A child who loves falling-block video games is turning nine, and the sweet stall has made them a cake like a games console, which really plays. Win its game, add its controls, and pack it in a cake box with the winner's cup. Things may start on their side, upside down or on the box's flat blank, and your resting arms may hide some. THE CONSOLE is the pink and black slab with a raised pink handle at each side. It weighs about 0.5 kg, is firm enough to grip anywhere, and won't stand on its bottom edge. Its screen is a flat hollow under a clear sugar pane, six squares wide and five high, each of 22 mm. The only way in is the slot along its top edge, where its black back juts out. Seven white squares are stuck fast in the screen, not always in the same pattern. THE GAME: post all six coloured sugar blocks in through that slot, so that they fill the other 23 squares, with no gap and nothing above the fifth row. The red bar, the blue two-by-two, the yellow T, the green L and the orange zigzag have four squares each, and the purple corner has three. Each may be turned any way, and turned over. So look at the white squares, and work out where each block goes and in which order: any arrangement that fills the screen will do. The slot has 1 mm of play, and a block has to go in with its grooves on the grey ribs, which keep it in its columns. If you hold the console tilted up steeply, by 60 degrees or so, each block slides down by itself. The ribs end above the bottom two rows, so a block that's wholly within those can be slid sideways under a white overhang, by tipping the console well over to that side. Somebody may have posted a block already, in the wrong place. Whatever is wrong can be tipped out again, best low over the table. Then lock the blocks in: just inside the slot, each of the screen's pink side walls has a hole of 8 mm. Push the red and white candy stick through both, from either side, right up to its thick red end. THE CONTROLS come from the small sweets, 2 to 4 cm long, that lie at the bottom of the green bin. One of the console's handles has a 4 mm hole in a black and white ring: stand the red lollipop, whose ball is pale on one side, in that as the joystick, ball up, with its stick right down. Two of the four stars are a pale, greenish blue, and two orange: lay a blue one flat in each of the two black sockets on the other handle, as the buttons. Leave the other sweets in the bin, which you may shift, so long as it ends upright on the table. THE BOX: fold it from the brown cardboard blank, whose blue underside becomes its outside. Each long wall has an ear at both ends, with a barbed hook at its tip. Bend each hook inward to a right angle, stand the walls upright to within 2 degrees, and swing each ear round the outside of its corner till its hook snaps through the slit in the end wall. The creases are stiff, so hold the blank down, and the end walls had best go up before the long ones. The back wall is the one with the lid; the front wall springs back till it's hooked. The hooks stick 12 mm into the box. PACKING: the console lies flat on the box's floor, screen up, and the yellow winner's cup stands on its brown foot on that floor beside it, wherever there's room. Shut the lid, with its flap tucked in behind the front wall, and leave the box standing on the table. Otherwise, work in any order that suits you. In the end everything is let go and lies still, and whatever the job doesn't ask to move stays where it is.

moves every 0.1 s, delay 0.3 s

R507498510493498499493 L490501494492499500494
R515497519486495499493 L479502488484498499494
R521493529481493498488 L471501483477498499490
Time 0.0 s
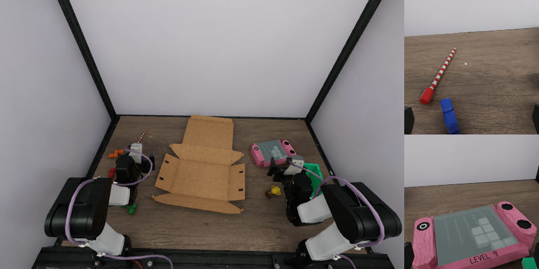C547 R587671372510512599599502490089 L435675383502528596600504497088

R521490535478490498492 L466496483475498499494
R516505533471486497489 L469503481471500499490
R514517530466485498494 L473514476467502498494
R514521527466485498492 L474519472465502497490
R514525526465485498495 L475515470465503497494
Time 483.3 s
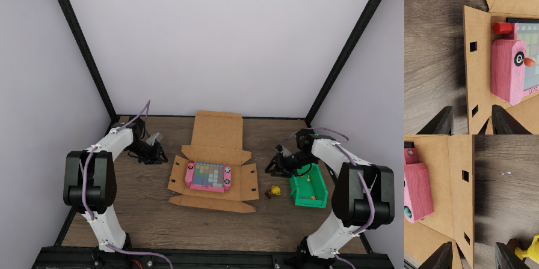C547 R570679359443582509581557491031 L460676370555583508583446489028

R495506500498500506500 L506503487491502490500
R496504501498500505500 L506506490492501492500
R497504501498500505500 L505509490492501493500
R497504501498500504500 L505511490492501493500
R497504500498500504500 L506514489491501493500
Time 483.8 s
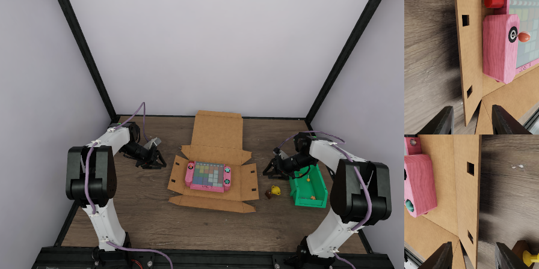C547 R568681358439579506578561492031 L460677365564577498576436489028

R497504501498500504500 L506516488491500493500
R497504500497500504500 L505513489491500494500
R497504500497500504500 L504510490492500494500
R497504500497500504500 L504506492493500494500
R497504500497500504500 L504506492493500494500
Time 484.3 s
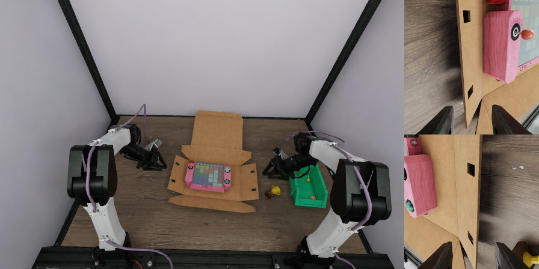C547 R568681358439579506578562492031 L460680364565576496575435490028

R498504500497500504500 L504506492493500495500
R498503500498500504500 L504506491492500495500
R499501501499501503500 L503506491492500495500
R499498502 L503506491492499495500
L502506491492499495500
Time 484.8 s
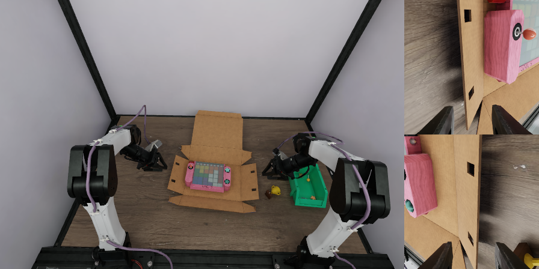C547 R567682358438578505578562492031 L460680364566575496575434489028

L502506491492499495500
L503506491492499495500
L503506491492499495500
L502506491492499495500
L502506490492499495500
L502506490492499495500
L503506490492499495500
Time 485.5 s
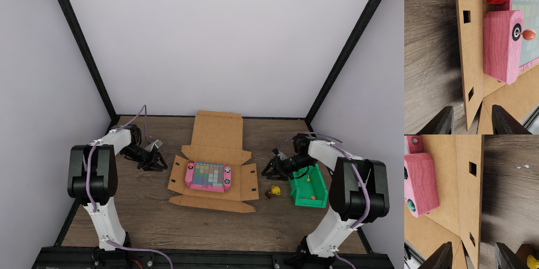C547 R567682358436577505577564492031 L461680364566575496575434489028

L503506490492499495500
L502505491492499495500
L502505490492499495500
L502505490492499495500
L503505490492499495500
L503505490492499495500
L503505490492499495500
L503505490492499495500
L502505491492499495500
L502505492492499495500
L502504493493500496500
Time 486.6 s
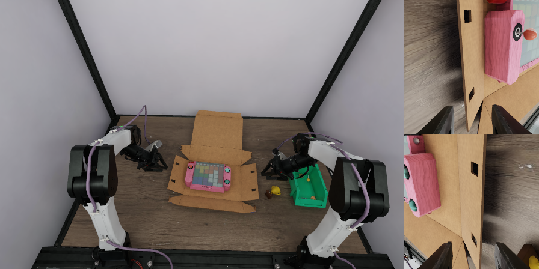C547 R566682358436576505576564491031 L461680364566575496574434489028

L501501493495500497500
L501500493495500498500
L500499494496500498500
L500500494496500498500
R499511501 L503510494496501498507
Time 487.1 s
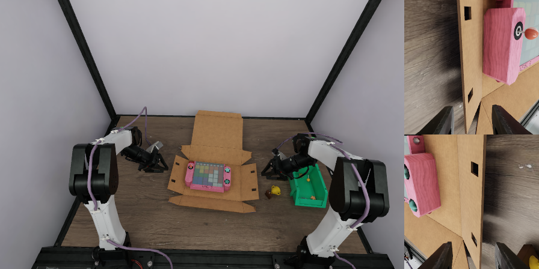C547 R566682358436576505576564491031 L461682364568573494573432491028

R497520502 L506519495496502498507
R496521502 L506520495496502498505
R492522500 L510520497497501498500
R488517500 L512515499
R486515500 L514512499
R489513499 L511509500
R491511499 L510507501
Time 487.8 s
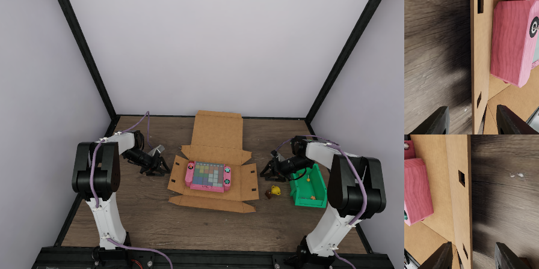C547 R566687359436577505576564490031 L463687362568573491572432492035

R491509499 L508505501
R490508498 L509505499497499499500
R489508497 L510505498497499499500
R490509496 L510505498497499499500
R491509496 L508505498497498499500
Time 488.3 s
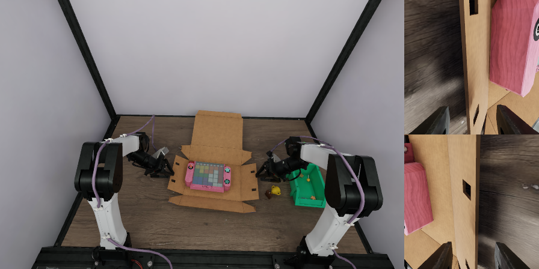C547 R562689360436577506576564491031 L467690362568573491572432490035

R494508496 L505504498497498499500
R497507496 L502502499497498499500
R499506496 L501501499497498499500
R499506495 L500501499497498499500
R499506494 L500501499497498499500
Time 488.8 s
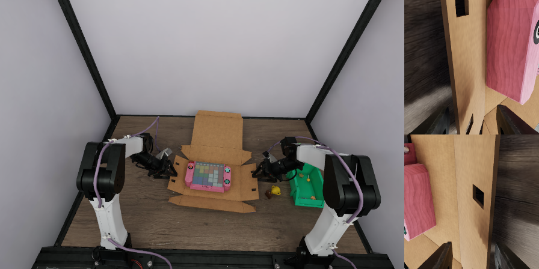C547 R559690360436576506576565491031 L470691361568573491572432490035

R499506494 L500501499498499498500
R499506494 L501501498498499498500
R499505495 L501501498497499499500
R499505495 L501501498497499499500
R499504495 L500501498497499499500
R499504496 L500501498497499499500
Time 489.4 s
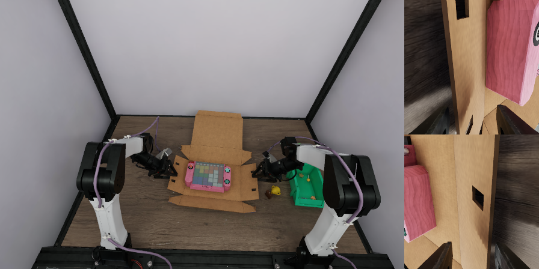C547 R559691361436576506576565491031 L470691362568573491572432490035

R499504496 L500501498497499499500
R499504496 L500501498497499499500
R499503496 L500501498497499499500
R499503496 L500501498497499499500
R500503497 L500501498497499499500
R500502498 L500501498497499499500
R500502498 L500501499497499499500
R500502499
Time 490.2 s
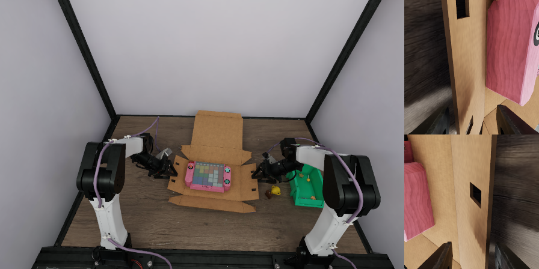C547 R559691360436576505576564491031 L470691362568573491572431490035

R500502498
R500502498
R500502498 L500498500
R500502498 L500498500
R500502498
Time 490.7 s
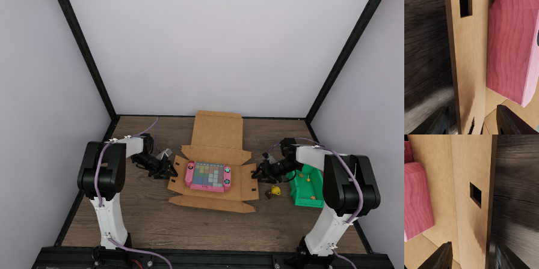C547 R559692360436576505576565491031 L470692361568572490572431491035

R500501498
hold
hold
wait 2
L500499501
L500499502
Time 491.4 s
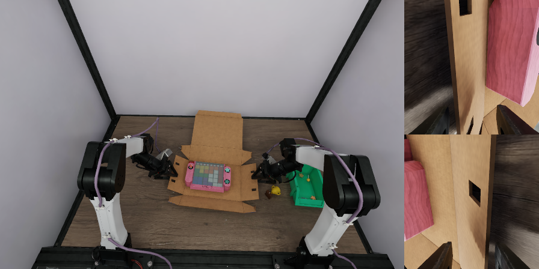C547 R558692359436576505576564491031 L470692361569572490572431492035

L500499502
R501500500500501500495 L500499502501500500495
R501500500500501500495 L500499502501500500495
R501500501500501500492 L500499502501500500492
R501499502501501499492 L500499502501500500492
R501499502501500500492 L500499502501500500492
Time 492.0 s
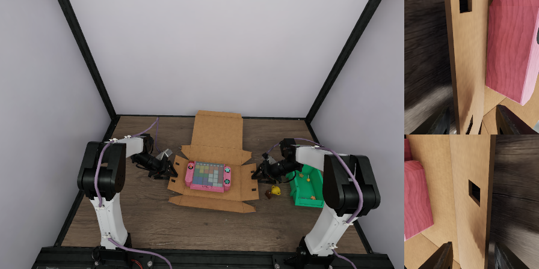C547 R558692359436576505576564490028 L470692361569572489572431492032

R501499502501500499492 L500499502501500500492
R501499501501500500492 L500499502501500500492
R501498501501500500493 L500499502501500500492
R500497501501500501494 L501498502501500499493
R499497502501500501495 L501498502501500499494
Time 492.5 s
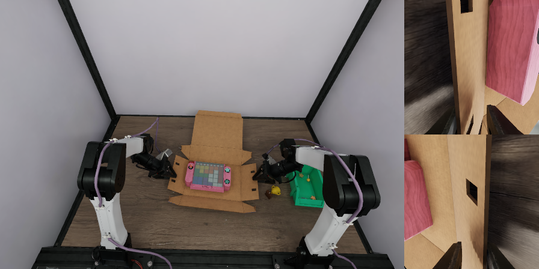C547 R559692359436577505576564489015 L470692361568572489572431492018

R498496502501500502495 L501498502501500499495
R497496502501500502495 L501498501501500499495
R497496502501500502495 L501499501501500499495
R498496502501500502495 L501500501501500500495
R498496502501500502506 L497504500500499503500
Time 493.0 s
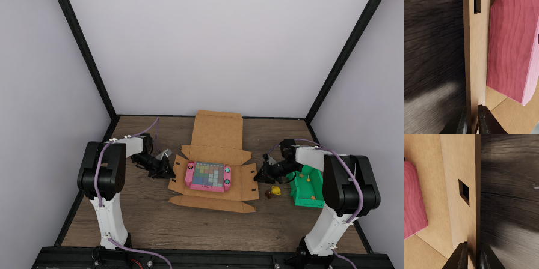C547 R559693359438578505577563489008 L470692361568572490572431492007

R497496502 L496506501500499505500
R497496502 L495506501500498505500
R498496502 L495507501500499505500
R492489502501500500500 L500500500500498510506
R485483503501500498500 L506494500500498514500
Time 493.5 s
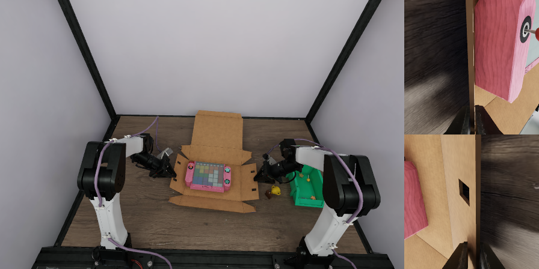C547 R559693359438578505577563489008 L472690361572569489568427492003

R482480503500500491500 L508492500501498521500
R479478503499500486500 L510492499502498526500
R477479504499500482500 L510493499502497527500
R477482504499500481500 L511494498503497527500
R478486504499500481500 L511495498502497527500
R478488504499500481500 L511496498503497527500
R478492504499500481500 L511497498503497527500
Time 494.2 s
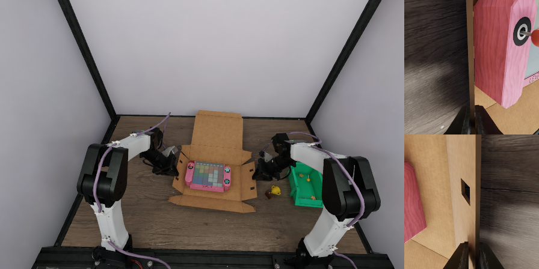C547 R557689359453588503588547489007 L475687361553584491584446489003

R481496503498500480506 L511498498503498526500
R487499503498501485500 L507499499502498519500
R489501503498501486500 L506500500502498517500
R490503503498500486500 L506501500502498516500
R490503503498500485500 L506501500502499517500
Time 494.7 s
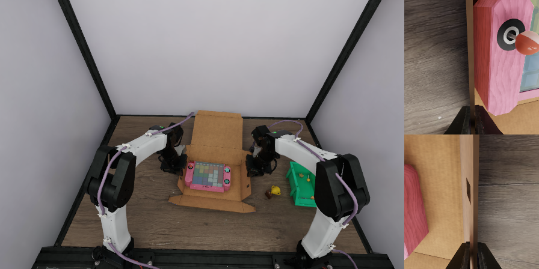C547 R551685360478598501597522489005 L479685360523597495596476488003

R490504503498500484500 L506501500502499518500
R491505503498500484500 L506502500503499519500
R492505503499500486500 L505502500503499517500
R495505503499500490500 L503502500503499512500
R497506502499500495500 L501502501502499507500
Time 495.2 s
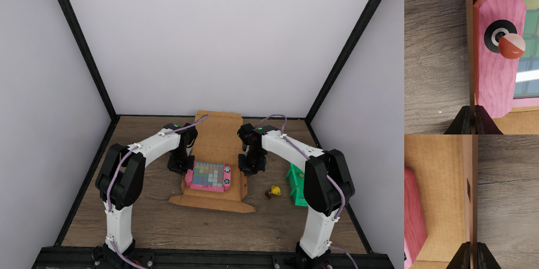C547 R548684360496600499599504488004 L482685360504600496599496488003

R498506502 L499502501502499504500
R498506502 L500502502502499504500
R498506502 L500502503503500503500
R498506502 L500502503503499503500
R498506502 L500502503502499503500
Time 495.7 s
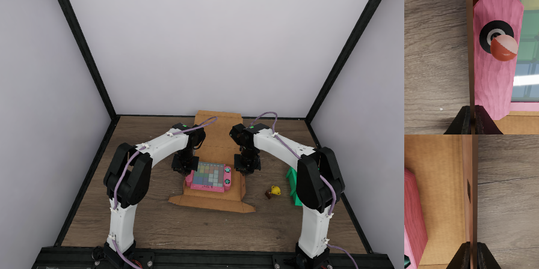C547 R546684360505600498599495488004 L483685360495600497599505488003

R498506502 L500502502502500503500
R498506502 L500502502502500503500
R498506502 L500502503503500503500
R498506502 L500502503503499503500
R498506502 L500502502502500503500
R498506502 L500502502502500503500
R498506502 L500502502503500503500
R498506502 L500502503503499503500
R498506502 L500502503502499503500
R498506502 L500502502502500503500
R498506502 L500502502502500503500
R498506502 L500502503503500503500
R498506502 L500502503503500503500
R498506502 L500502503502500503500
R498506502 L500502502502500503500
R498506502 L500502503503499503500
R498506502 L500502503503500503500
R498506502 L500502503503500503500
R495505502 L501502502502500503500
R492504502 L502502502502500503500
R492503503 L502502502502500503500
R493503503 L502502502503500503500
R493504503 L502502502503500502500
R494504503 L502502502502500502500
R494504503 L502502502502499502500
R494503503 L501502502502499503500
R494504503 L502502502502500502500
